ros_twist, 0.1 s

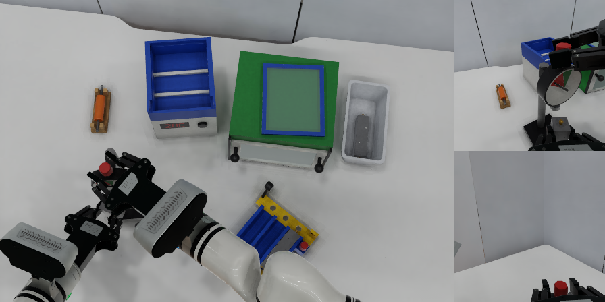R 331 209 218, 48 83 -30, 86 -50 0, 33. L 290 221 110, 79 -21 -57, -26 -97 -1, 22. Camera 115 3 1025, 31 4 -95, 12 -99 0

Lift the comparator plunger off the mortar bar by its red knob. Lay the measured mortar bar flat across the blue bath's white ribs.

right_twist: {linear: {x: -0.065, y: -0.113, z: 0.046}, angular: {x: 0.00, y: 0.00, z: 0.00}}
right_gripper: {position: 0.033}
left_twist: {linear: {x: -0.061, y: -0.047, z: 0.015}, angular: {x: 0.77, y: -0.13, z: -0.58}}
left_gripper: {position: 0.000}
